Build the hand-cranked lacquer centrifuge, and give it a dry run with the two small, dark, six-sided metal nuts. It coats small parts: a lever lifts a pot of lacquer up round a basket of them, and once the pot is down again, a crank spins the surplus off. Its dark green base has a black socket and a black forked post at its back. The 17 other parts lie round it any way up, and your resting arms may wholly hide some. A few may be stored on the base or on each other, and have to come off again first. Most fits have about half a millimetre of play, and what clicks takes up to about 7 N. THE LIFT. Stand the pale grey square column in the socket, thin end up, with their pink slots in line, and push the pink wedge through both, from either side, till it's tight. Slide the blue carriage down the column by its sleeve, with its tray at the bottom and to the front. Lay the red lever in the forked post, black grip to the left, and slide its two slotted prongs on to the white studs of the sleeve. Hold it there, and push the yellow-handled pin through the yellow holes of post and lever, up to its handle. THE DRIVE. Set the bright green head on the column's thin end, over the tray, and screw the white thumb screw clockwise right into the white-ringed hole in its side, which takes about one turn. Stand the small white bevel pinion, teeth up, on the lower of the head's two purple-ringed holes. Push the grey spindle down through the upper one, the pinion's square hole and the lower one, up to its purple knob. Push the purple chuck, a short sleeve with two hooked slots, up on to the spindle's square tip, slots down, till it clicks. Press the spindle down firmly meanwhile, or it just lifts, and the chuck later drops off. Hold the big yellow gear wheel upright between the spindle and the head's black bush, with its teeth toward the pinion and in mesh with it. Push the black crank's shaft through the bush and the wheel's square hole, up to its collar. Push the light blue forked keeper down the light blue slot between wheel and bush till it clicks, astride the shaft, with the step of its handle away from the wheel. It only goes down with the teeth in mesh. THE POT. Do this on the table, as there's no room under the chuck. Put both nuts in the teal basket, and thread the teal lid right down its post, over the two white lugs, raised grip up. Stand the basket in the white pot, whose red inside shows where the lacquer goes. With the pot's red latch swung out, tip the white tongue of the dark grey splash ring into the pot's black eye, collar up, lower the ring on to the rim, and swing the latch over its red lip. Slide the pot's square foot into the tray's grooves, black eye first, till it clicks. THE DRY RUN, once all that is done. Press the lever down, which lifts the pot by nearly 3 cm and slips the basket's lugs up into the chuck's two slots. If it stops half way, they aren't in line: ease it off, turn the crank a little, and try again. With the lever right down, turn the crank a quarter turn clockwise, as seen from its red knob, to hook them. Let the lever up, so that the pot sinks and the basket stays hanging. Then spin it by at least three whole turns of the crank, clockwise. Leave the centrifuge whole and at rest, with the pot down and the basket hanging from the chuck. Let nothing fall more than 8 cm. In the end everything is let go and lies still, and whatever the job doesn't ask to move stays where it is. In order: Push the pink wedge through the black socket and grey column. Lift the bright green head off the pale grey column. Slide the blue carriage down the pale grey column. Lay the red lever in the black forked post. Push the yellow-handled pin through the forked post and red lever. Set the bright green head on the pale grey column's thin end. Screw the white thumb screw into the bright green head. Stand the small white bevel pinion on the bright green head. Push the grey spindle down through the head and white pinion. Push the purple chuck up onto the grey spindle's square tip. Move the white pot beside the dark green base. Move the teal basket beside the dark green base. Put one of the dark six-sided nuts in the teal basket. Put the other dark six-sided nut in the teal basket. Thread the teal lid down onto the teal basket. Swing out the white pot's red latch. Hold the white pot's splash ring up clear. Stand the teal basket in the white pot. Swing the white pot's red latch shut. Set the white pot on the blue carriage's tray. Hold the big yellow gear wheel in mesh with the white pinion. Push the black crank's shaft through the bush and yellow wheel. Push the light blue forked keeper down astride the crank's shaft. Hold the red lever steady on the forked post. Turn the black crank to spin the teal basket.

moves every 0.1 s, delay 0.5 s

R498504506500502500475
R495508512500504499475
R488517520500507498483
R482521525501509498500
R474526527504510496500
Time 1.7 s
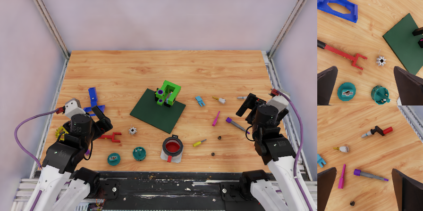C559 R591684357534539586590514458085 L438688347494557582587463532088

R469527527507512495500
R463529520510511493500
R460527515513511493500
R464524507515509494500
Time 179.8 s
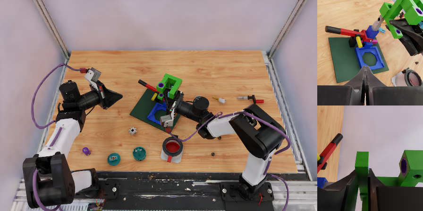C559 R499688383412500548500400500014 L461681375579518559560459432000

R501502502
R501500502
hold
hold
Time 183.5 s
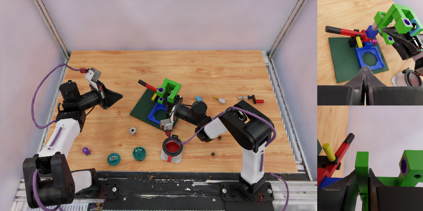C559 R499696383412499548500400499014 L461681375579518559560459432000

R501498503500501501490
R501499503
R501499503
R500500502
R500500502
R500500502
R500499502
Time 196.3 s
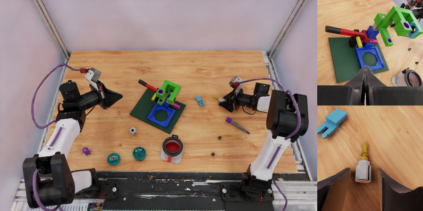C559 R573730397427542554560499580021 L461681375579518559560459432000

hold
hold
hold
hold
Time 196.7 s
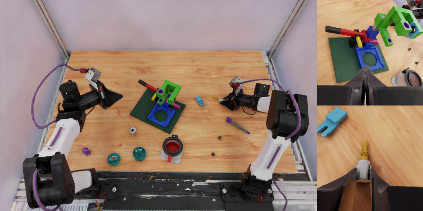C559 R574730397427542555560499580021 L461681375579518559560459432000

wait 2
R498490500499500500490
R496480499498499500490
R492467499502499497490
R490455499508499493490
R471449495520496486490
R454454490527493481490
R442462479533492479490
R442462479538493479490
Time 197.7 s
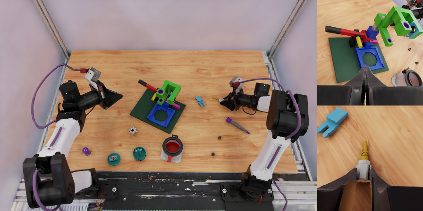C559 R573729396427543553560503580021 L461681375579518559560459432000

R451457479542496483490
R457450480544498487490
R466448483542500492490
R472449484539502495490
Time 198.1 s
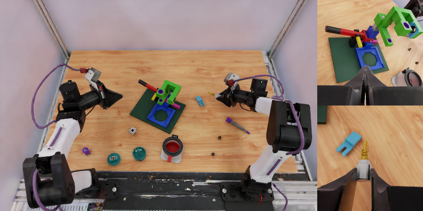C559 R556714389426541553548477585021 L461681375579518559560459432000

R475457497530504498490
R476466507523505500490
R481478514515506500490
R486487516509506500490
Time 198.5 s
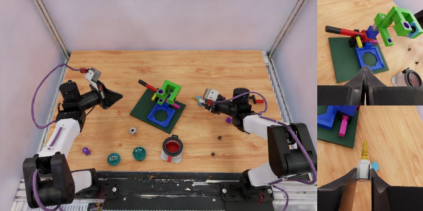C559 R541705379423532556535448578021 L461681375579518559560459432000

R494487516508506500490
R499483515508506501490
R502482512508506501490
R502484510508505501490
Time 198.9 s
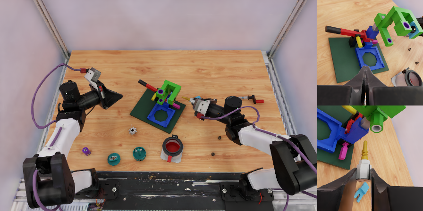C559 R530698376421522558531433567021 L461681375579518559560459432000

R502484510508505501490
R501484510508505501490
R501486508506504501490
R501489506505503501490
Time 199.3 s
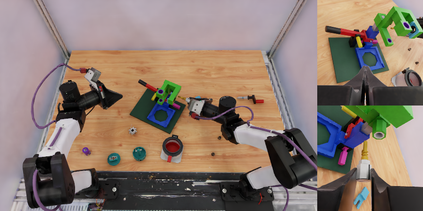C559 R528699378422522559531432567021 L461681375579518559560459432000

R501494504503502501490
R501498501
hold
R500503498
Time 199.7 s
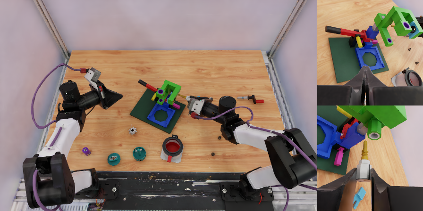C559 R528696379424519562533430563021 L461681375579518559560459432000

R500504498
R500504498
R500504498
R500504498
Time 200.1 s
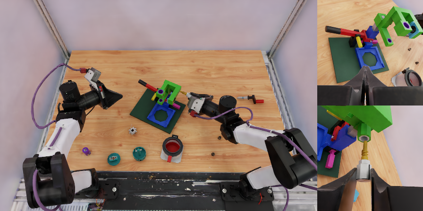C559 R529693381425516564535428559021 L461681375579518559560459432000

R500504498
R500504498
R500504499
R500504499
R500504499
R500503499
R500503499
R500503499
R500502499
R498502500
R495503501
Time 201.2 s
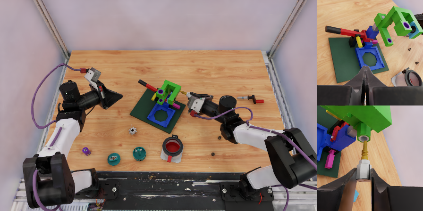C559 R529694381425516564535428559021 L461681375579518559560459432000

R495502502499499500490
R497500503
R499496504
R500494504
R500493504
R500493504
R500493504
R500493504
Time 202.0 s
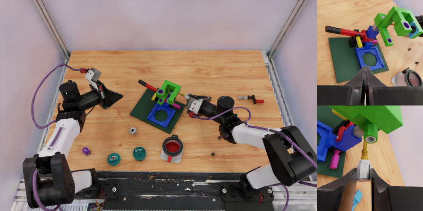C559 R527696380424518562534429562021 L461681375579518559560459432000

R500493504
R500495503
R500497501
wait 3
R500499501
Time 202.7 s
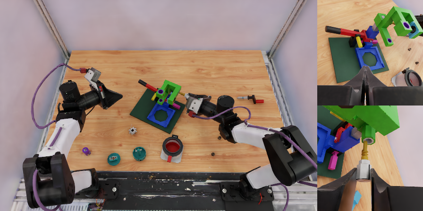C559 R527695381424517563534428561021 L461681375579518559560459432000

R499499503
R498499503
R496499503
R497501502
R498501502
R499502501
R499502500
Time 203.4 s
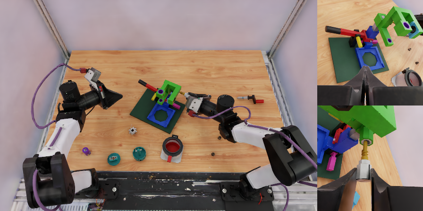C559 R527694381424516563534428560021 L461681375579518559560459432000

hold
hold
hold
hold
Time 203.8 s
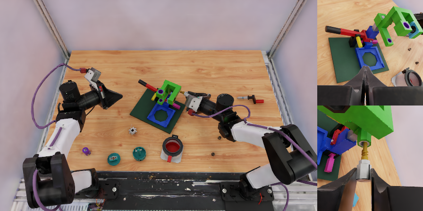C559 R526694382424516563534428560021 L461681375579518559560459432000

hold
hold
hold
hold
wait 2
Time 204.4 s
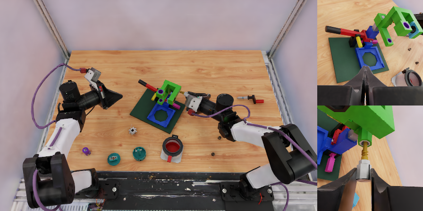C559 R526694382424517563534428561021 L461681375579518559560459432000

R498499503500502500490
R495499506
R492499507
R490499508
R490499507
R490498507
R494498505
R495497502501500501490
R495496499502499501490
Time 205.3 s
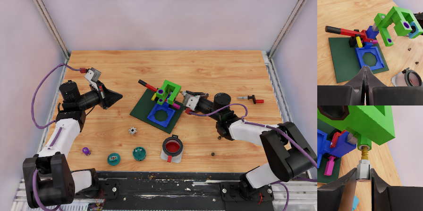C559 R523694383424517563535428561021 L461681375579518559560459432000

R495495499502498501490
R498497499
R501499500501500500490
R502501500
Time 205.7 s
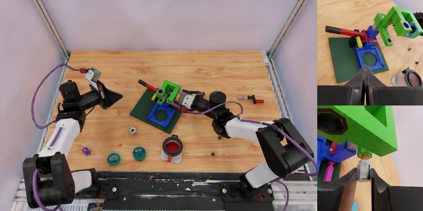C559 R521694385425517563535428561021 L461681375579518559560459432000

R502500500
R502500500
R502500500
R502500500
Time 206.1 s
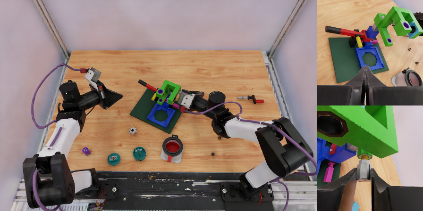C559 R520694385425517564535428560021 L461681375579518559560459432000

R502500500
R502500500
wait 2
R499498500488499507490
R498495501475498515490
R498495502463497521490
R498495502456497524490
R498496500453497526490
R498497499452497527490
R498497499451498527490
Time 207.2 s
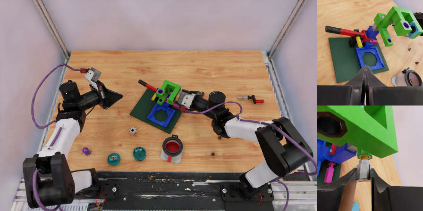C559 R520694386423519562539437567021 L461681375579518559560459432000

R499498498451498526490
R499498498450498526490
R499499498450498526490
R499499498449499526490
